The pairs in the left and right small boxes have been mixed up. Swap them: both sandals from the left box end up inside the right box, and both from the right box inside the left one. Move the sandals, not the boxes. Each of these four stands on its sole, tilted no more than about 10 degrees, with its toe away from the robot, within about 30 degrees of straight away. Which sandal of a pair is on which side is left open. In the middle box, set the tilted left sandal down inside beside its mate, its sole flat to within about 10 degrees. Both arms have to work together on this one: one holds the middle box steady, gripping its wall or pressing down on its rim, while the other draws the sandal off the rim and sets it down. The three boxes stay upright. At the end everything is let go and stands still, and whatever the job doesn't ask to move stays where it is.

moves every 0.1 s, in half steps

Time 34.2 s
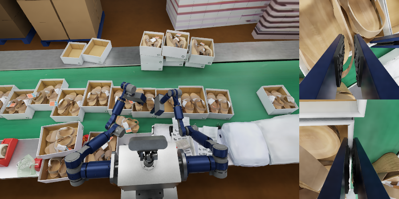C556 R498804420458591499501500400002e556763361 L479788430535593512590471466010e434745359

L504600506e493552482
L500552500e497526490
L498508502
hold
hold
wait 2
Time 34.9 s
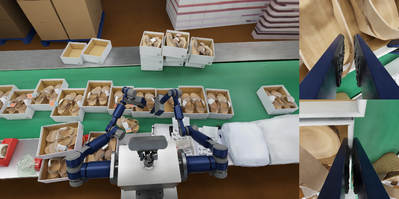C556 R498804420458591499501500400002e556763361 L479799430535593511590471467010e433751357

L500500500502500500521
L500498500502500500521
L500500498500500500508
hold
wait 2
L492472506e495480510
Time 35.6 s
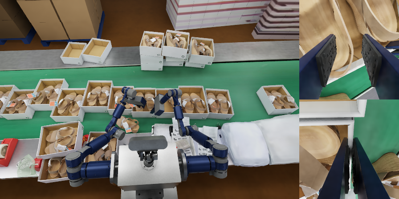C556 R498804420458591499501500400002e556763361 L479797431535593512590471467030e433749358

L471408514e488440529
L459358518e484412537
L469380512e486424529
L488444505e493462514
L498490500
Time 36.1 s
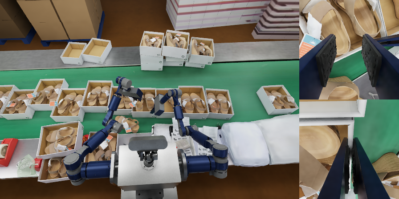C556 R498804420458591499501500400002e556763361 L473774433535593513589471466030e430736363

L500500500
hold
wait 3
R500498500500502500526
R500498500500500500526
R500488500500498500510
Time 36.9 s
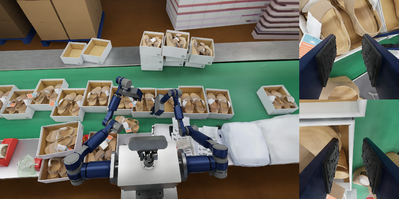C556 R498803421458591500499499400027e555762361 L473774433535593513589471466030e430737363

R498474500
R500472500
R500472500
R500472500
R500472500
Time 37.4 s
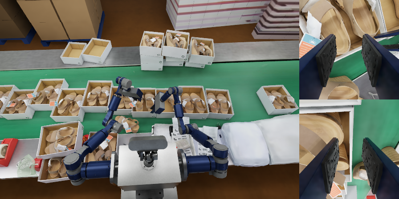C556 R498797421458591500499499400027e555759363 L473774433535593513589471466030e430737363

R500472500
R500482500
R500480500
R500474500
R500472500
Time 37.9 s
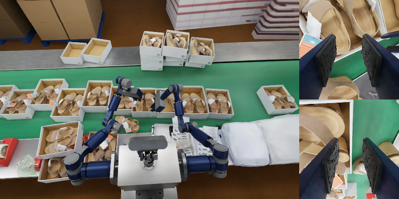C556 R498790421458591500499499400027e554756365 L473774433535593513589471466030e430737363

R500472500
R500472500
R500472500
R500472500
R500480500
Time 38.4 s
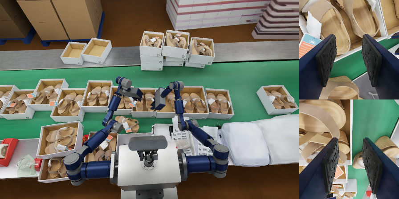C556 R498783421458591500499500400027e553752367 L473774433535593513589471466030e430737363

R500492500
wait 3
R508502508502502500500e504504500
R528512528510508497500e518516499
R555524551518514493500e534534498
R582532567527518490500e550546495
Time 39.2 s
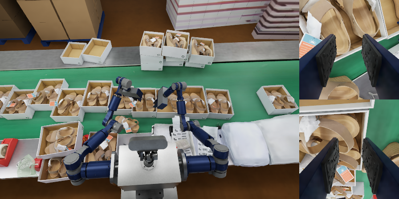C556 R507785429461591512492510401027e559756366 L473774433535593513589471466030e430737363

R604532574535520486500e565558488
R616528573541520484500e575564480
R620520563543518483500e584566473
R618512545543512479500e588562465
R607502526543506477500e591558459
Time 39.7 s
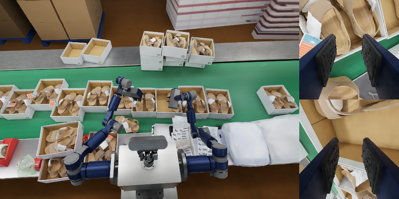C556 R537790445480583552483550415027e579772360 L473774433535593513589471466030e430737363

R584490509543502479500e587550453
R560488494539496480500e581542453
R539484480533492482500e573530456
R526488473525492485500e562522462
R513488477519492491500e544514471
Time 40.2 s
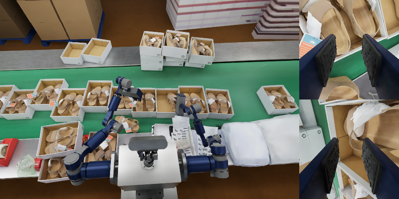C556 R550786443489565575497575434027e598781349 L473774433535593513589471466030e430737363

R507494486510494495500e525508481
R500498494e508502494
hold
hold
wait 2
L500500502500498500500e500500500
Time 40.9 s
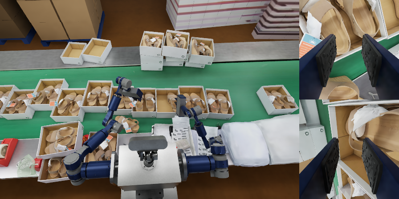C556 R550786441489563577499577437027e601782347 L473774433535593513590471466030e430737363

L497506510500488498500e500508498
L497512522502476494500e500522494
L494518530503468490500e503534490
L490524535503458486500e503544484
L484524541503448484500e503554480
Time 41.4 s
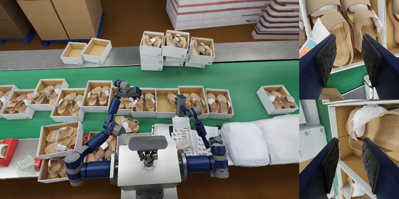C556 R550786441489563577499578437027e601782347 L470778441537589526593463494030e430745360

L473526542503444480500e504558474
L463528542505440478500e506564468
L454526539503434476500e506564464
L444526533504432472500e504562460
L432526526504432470500e505564456
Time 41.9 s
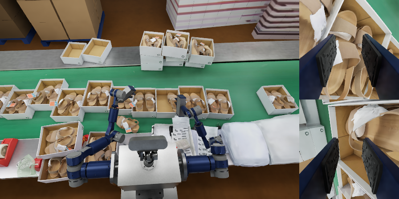C556 R550786441489563577499578437027e601782347 L458784452533579552569442544030e432761351

L423526519504436472500e505556456
L417522511506438472500e507552454
L418520503506442474500e507548454
L418518497505448476500e505540458
L426514492505454478500e504534462
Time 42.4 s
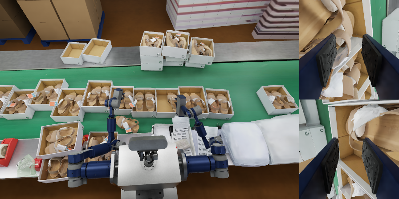C556 R550786441489563577499578437027e601782347 L435788454518569570520427566030e433773340

L438512490505462482500e504526468
L454508491503474488500e503518476
L472506492502486494500e501510488
L490502497e500504494
hold
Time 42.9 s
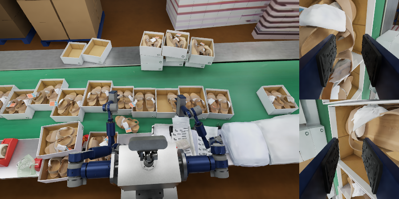C556 R550786441489563577499578437027e601782347 L427790452511566575503425566030e433777336

hold
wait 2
L503510516e494498506
L513534547500502498500e483496515
L516550565502504498500e477492523
L511544551e483494517
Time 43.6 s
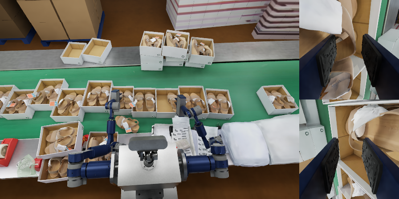C556 R550786441489563577499578437027e601782347 L430798461513565575503425566030e431777338

L503516520e492498508
L502502504
hold
hold
hold
L500500500500500498470
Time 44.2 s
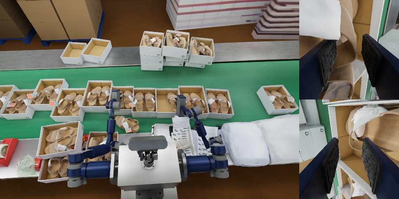C556 R550786441489563577499578437027e601782347 L430799463513565575503424565025e430776339

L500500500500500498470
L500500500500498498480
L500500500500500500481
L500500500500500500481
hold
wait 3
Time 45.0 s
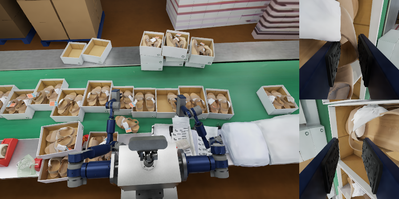C556 R550786441489563577499578437027e601782347 L429799463512565575503424565020e429776340

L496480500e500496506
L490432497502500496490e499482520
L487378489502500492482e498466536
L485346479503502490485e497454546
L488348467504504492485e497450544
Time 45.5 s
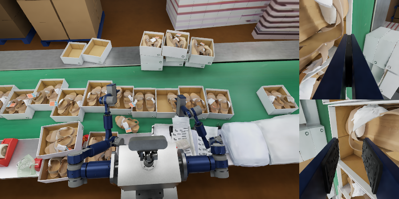C556 R550786441489563577499578437027e601782347 L427773459517563576497423564000e429769346

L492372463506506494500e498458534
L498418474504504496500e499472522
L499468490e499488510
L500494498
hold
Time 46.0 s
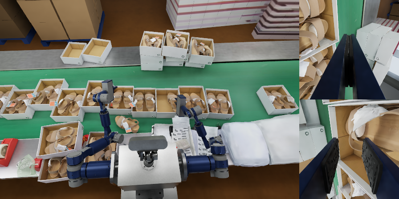C556 R550786441489563577499578437027e601782347 L426758455520561577497422562000e428765350

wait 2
L492540502498504504500e491520489
L478628499495510514500e470564460
L469690486493516520500e458592433
L475662476491514515500e468572440
L487572485496504508500e486530471
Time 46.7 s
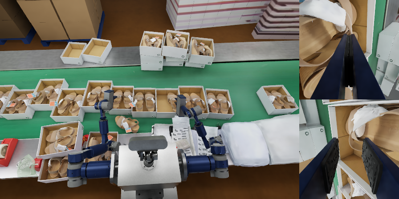C556 R550786441489563577499578437027e601782347 L421790452520567572512426566000e422778340

L496512498
hold
hold
hold
L502500502500500500530
L502498504500500498530
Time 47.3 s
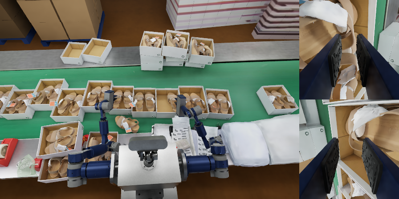C556 R550786441489563577499578437027e601782347 L421790452519567572512426566023e422779340

L502498504500500500513
L504498504
L502500504502500498500
hold
hold
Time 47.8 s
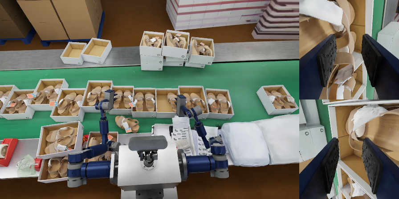C556 R550786441489563577499578437027e601782347 L421790454520566573512425565030e422778340

hold
hold
L503508512e498496504
L510530539e493492512
L515548555e489490515
L510540541e491492512
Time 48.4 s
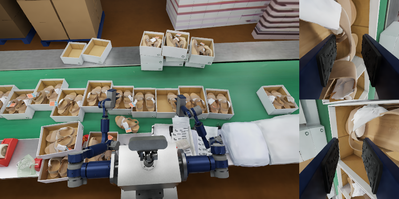C556 R550786441489563577499578437027e601782347 L424797461520566572512425565030e421778341

L503516516e496496506
L502502504
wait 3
L498498502e498498502
L496500502e496498504
L496500502e498498504
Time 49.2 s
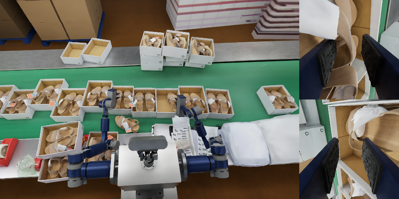C556 R550786441489563577499578437027e601782347 L424798463520566572512425565030e420777342

Le498498504
hold
hold
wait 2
L500500500500500502470
L500500500500500500470
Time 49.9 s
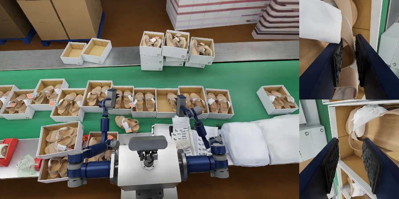C556 R550786441489563577499578437027e601782347 L423798463520566572512425565014e420777342

L500500500500500500487
L500500500500500500487
L500500500500500500487
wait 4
L500482500e500492508
L500438498e501480520
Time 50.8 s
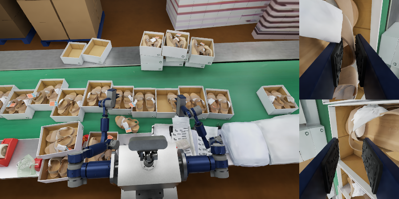C556 R550786441489563577499578437027e601782347 L423796462520567572512426566013e420776344

L500388492e500466534
L499360482504500500488e502456540
L498362472504500498488e504454538
L498386470502500498488e502458532
L499428478e501472522
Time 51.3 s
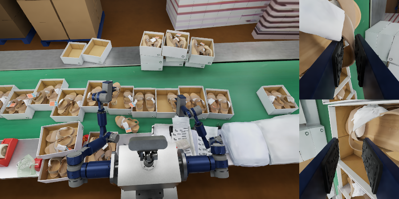C556 R550786441489563577499578437027e601782347 L422764456520565573511424564013e420766352

L500472492e500490508
L500494500
hold
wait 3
L512500503e504498500
L541502510498500498490e514492501
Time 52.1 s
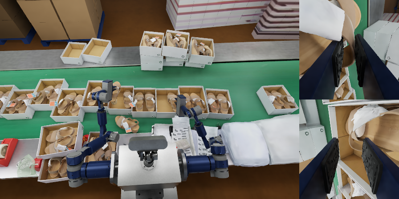C556 R550786441489563577499578437027e601782347 L425762456520565573511424565013e421764353

L581504519494502496490e526484506
L619502523492504494490e536474506
L647498523494504494490e546468505
L669498516494502496490e552462503
L684498505496502496490e558456501
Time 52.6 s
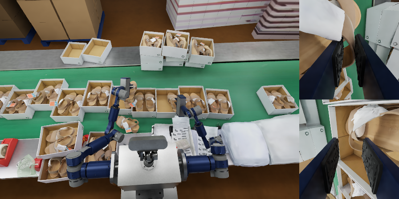C556 R550786441489563577499578437027e601782347 L462763461525568568508428569013e432756355

L687494493498504498490e560452498
L685488483e560446496
L674488474504502502490e559446491
L656486469508502504490e555450487
L634488466510502503490e549454485
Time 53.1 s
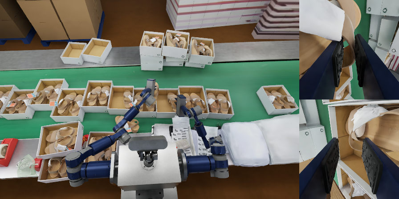C556 R550786441489563577499578437027e601782347 L509761455526567570509426567013e447742353

L612488469510502503490e541460484
L588490473508502502490e535462486
L559490480508502502490e525474487
L533492488e514488493
L512498497e506494496
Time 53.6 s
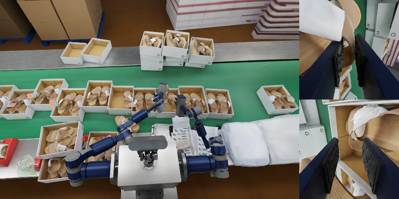C556 R550786441489563577499578437027e601782347 L526759450526563573511423562013e454735350

hold
hold
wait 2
L496544502500498500490e496526496
L494626502498496500490e489568489
L496646494e487572485
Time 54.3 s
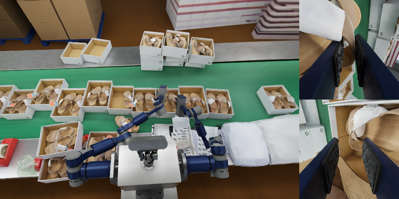C556 R550786441489563577499578437027e601782347 L526774450525563574510423563013e454741348

L494582492e492540492
L500514496
hold
hold
hold
L500532502e494512500
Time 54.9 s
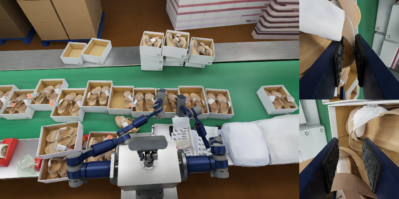C556 R550786441489563577499578437027e601782347 L526780450525563574510423563013e452747347

L500592502500504498490e486538493
L500600496e485546489
L498556494e492522494
L500508498
L502498500
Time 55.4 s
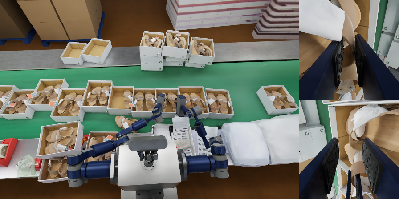C556 R550786441489563577499578437027e601782347 L526795449527563573510423563013e450753346

hold
hold
hold
hold
L500498500500500500523
L498498500500500500523
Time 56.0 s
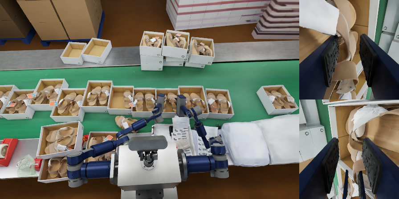C556 R550786441489563577499578437027e601782347 L526795449527563573510423562030e450753346

L498500498500500500510
hold
hold
hold
L498494498e498504498
L497482488e496514494
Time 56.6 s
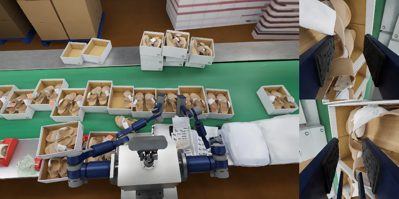C556 R550786441489563577499578437027e601782347 L526792449527562573510422562034e450754345

L494470474502500502500e495528488
L488464463e491536483
L485468457e491538481
L482472461498500498500e493532482
L488486473e495520488
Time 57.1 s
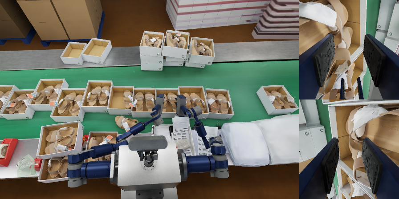C556 R550786441489563577499578437027e601782347 L523783440527561574510422561034e449761342

L495498488e498508496
hold
hold
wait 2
L494500498498500502500e500498502
L478504495494500506500e494500506
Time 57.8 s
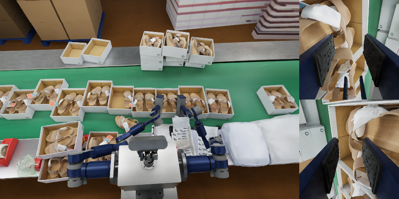C556 R550786441489563577499578437027e601782347 L521784438527563573511423563034e448762341

L461508488491498510500e488504507
L443512477487498513500e481508511
L428514466481500517500e475508513
L421514455479504519500e471508516
L417512443477508521500e467508516
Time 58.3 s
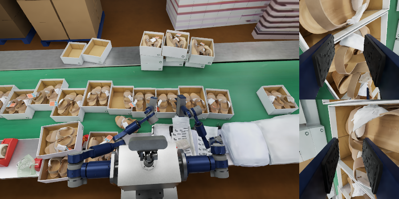C556 R550786441489563577499578437027e601782347 L503788429517578561523437574035e442764345

L412510433474510525500e467506518
L408508424474514525500e465504518
L409502420474520525500e463506518
L409500420476520527500e467502516
L416494427479522523500e469502514
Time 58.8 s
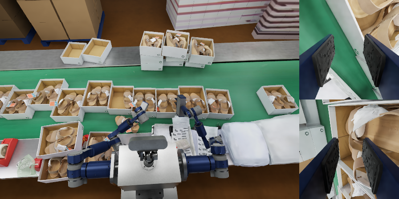C556 R550786441489563577499578437027e601782347 L481789410506591541545461580035e433766349

L424494435481522521500e471500512
L435492446487518519500e475500511
L448492461491514515500e482500507
L469496478494508508500e490500503
L490498493e496500502
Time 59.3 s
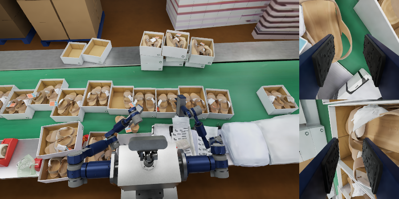C556 R550786441489563577499578437027e601782347 L466787397497595530562479575035e428766351

hold
hold
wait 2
L504528506e490514493
L509580517502496500500e475538478
L509592515e473542474
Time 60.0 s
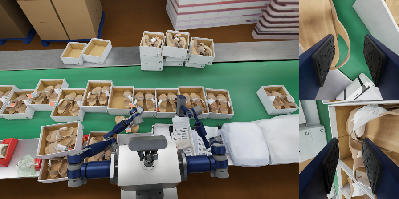C556 R550786441489563577499578437027e601782347 L467797399497595530562478576035e425769349

L502546504e485522485
L498510500
hold
hold
hold
L500500500502500500465
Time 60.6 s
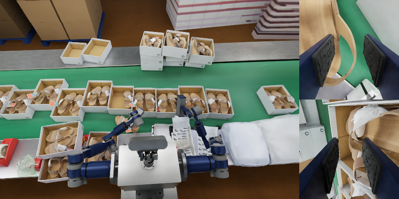C556 R550786441489563577499578437027e601782347 L467801399496595530561478576025e424772348

L500500500502500500465
L500500500500500500486
L500500500500500500487
L500500500500500500487
L502500500500500500487
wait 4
L500482502e499490510
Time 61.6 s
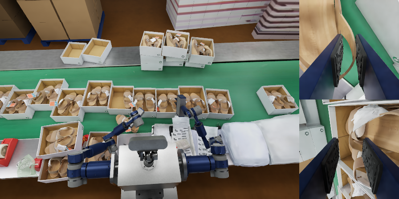C556 R550786441489563577499578437027e601782347 L467801399496595530561478576014e424772348

L500438506e504460532
L498388506500500498490e509428551
L498364500e513410555
L496374492502504500490e513412547
L496412494e508438529
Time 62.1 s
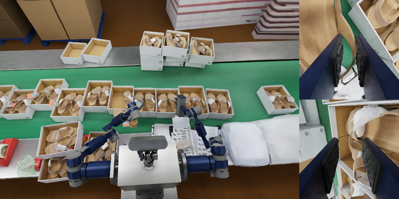C556 R550786441489563577499578437027e601782347 L466773399497595530561478576014e426754359

L500466498e503476510
L500492500
hold
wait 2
L500500502500502500490e498500500
L496502508500506502490e494498504
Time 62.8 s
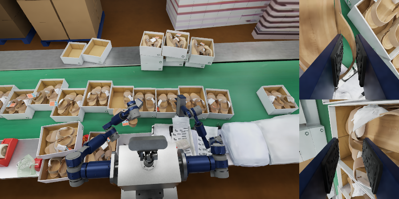C556 R550786441489563577499578437027e601782347 L466770399497595531563478575014e426751361

L489504515498510506490e490494505
L485504523496514508490e485490509
L480502529496518508490e479486511
L476502535494520508490e475484513
L470502538494524508490e473480514
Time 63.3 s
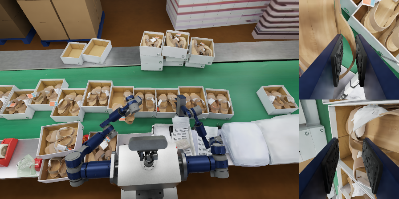C556 R550786441489563577499578437027e601782347 L461771406495596527576486564014e422747363

L465502542494526508490e469480514
L463498546492526506490e467474516
L459496550492528504490e465470516
L457494552492530504490e463470514
L455492549494530502490e463468514
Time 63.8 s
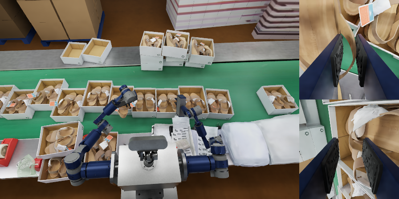C556 R550786441489563577499578437027e601782347 L451771418497598520591494540014e413740367

L453488547494530498490e461470512
L453484547496528496490e461466510
L455480545498528496490e463466508
L455478543498528494490e465466508
L457478542500524492490e466468506
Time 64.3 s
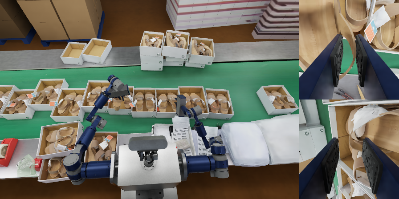C556 R550786441489563577499578437027e601782347 L439767430506598517599491514014e403732370

L460476538502522492490e468470504
L464476534502522492490e472472502
L466476530504520492490e474476500
L472478524504516492490e476482501
L479482519504512492490e482484499
